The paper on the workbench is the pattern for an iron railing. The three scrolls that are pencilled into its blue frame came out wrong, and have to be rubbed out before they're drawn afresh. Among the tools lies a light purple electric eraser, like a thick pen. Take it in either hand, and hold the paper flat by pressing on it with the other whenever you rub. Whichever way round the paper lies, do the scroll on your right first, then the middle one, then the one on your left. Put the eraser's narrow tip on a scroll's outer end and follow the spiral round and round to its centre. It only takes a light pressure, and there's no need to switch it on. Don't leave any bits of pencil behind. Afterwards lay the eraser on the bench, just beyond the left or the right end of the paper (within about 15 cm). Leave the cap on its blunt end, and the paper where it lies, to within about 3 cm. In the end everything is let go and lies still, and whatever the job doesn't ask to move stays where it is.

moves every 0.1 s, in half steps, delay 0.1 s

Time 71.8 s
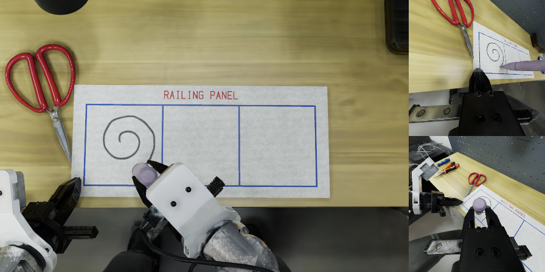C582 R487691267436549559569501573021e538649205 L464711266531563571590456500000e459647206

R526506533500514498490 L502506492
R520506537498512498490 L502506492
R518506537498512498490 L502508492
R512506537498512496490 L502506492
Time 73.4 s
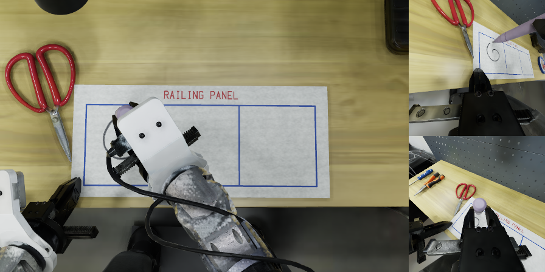C582 R479691284445549568578502562021e528647220 L464711266531563571590456500000e459647206

R473498479502488496490 L502506492
R483498485502492496490e500500500 L502506492e500500500
R485498481502490498490 L502506492
R493500488500492498490e508502498 L500506492e500500500
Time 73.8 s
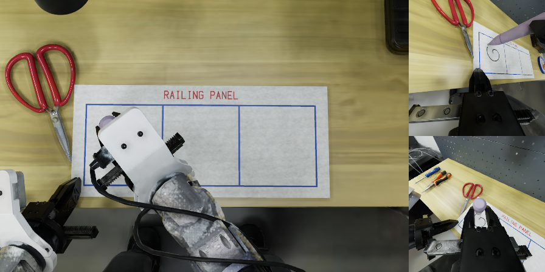C582 R475691281442550564574501567021e527647219 L464711266531563571590456500000e459647206

R493498482500492498490 L500506492
R495498474500490498490 L500506492
R496498466502488498490 L500508492
R506498468502488498490 L502506492
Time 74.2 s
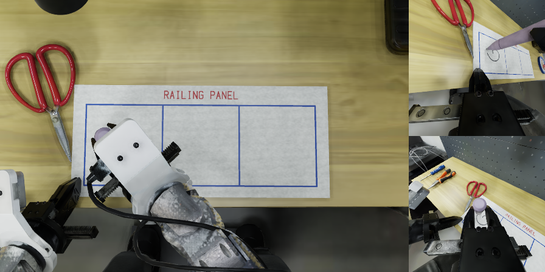C582 R474691277439550562572502570021e528647217 L464711266531563571590456500000e459647206

R514498469502488498490 L502508492
R523500473502492498490 L502506492
R529500477502494498490 L502506492
R533502486 L500506492
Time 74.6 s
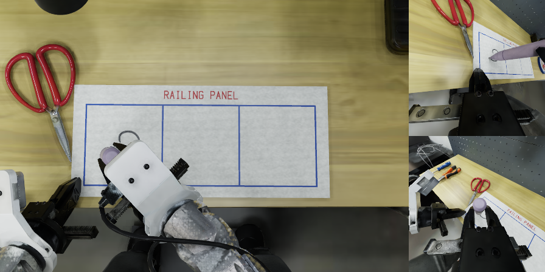C582 R477691271436549558568502574021e532649212 L464711266531563571590456500000e459647206

R538502494502500498490 L502506492
R538504506502506498490 L502506492
R541504514500510498490 L502506492
R535506524500514498490 L502506492
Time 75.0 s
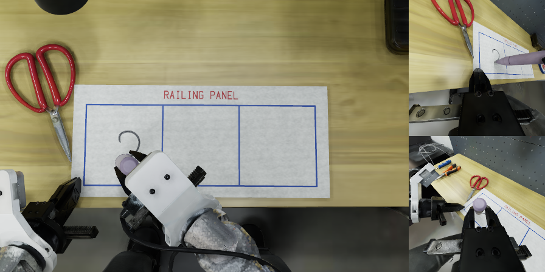C582 R482691270435549558567501574021e535649210 L464711266531563571590456500000e459647206

R534506532500516498490 L502506492
R520506537498516496490 L502506492
R512506539498514496490 L500506492
R496504534498510498490 L502506492
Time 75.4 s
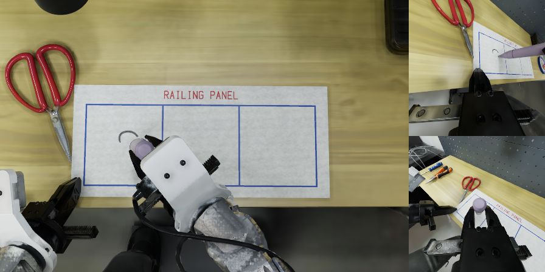C582 R485691275440549564573501568021e535649211 L464711266531563571590456500000e459647206

R485504529500506498490 L502506492
R481504517 L502508492
R476502509500498498490 L502506492
R480502497500496498490 L500506492
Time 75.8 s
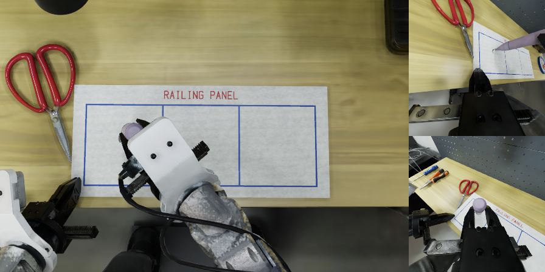C582 R482691279442549565575501566021e532648215 L464711266531563571590456500000e459647206

R479500489500492496490 L502506492
R489500481500490498490 L502506492
R501500478500490496490 L500506492
R505490484500494498490 L502506492
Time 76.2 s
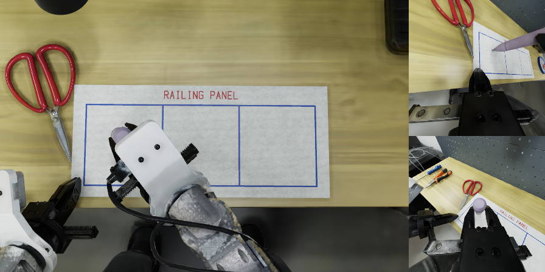C582 R479691277440549563573501568021e531648215 L464711266531563571590456500000e459647206

R504482494 L502506492
R506466502 L500506492
R510458503 L500506492
R524452505 L502508492
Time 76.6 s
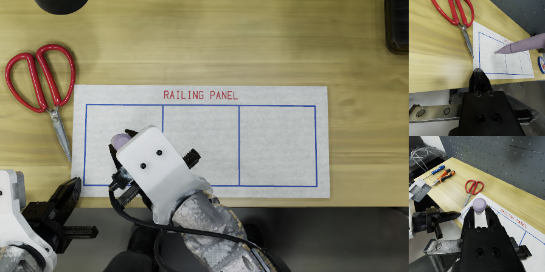C582 R480687275439550562572502569021e532649212 L464711266531563571590456500000e459647206

R532452504 L502508492
R526466505 L502506492
R514482505 L502506492
R506494504 L500506492
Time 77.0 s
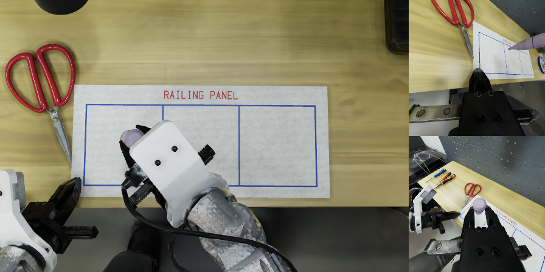C582 R483681275439550562572502569021e535649210 L464711266531563571590456500000e459647206

R506500504 L502506492
R506500504 L502506492
R506500504 L500506492
R504500504 L502506492
